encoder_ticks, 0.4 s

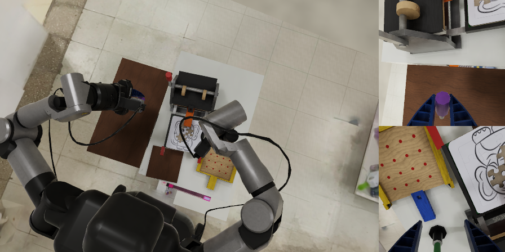R joints -118 -57 94 -86 65 -82 -25, 419 -132 149, 0 0 -100, 24 97 0, 49. L joints -47 73 -16 -118 -94 -78 -56, 427 173 163, 40 -42 -82, -92 -19 -35, 15. Camera 228 -119 1245, 16 8 -98, 41 -91 0
704,1398,3123,1069,2782,1117,1768,49,1510,2880,1867,709,980,1156,1413,15

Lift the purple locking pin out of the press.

701,1477,3101,1105,2784,1120,1691,48,1488,2933,1812,706,1007,1220,1786,0
